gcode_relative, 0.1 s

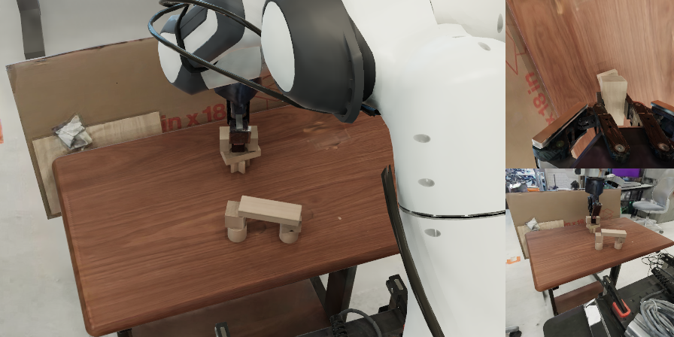R 652 45 61, 0 1 -100, -98 22 0, 30. Camera -173 254 944, 64 -18 -75, -26 -96 1

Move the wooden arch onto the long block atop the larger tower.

G91 G1 X-1.0 Y0.2 Z2.0 A0.0 B0.0 C0.0 S0.0
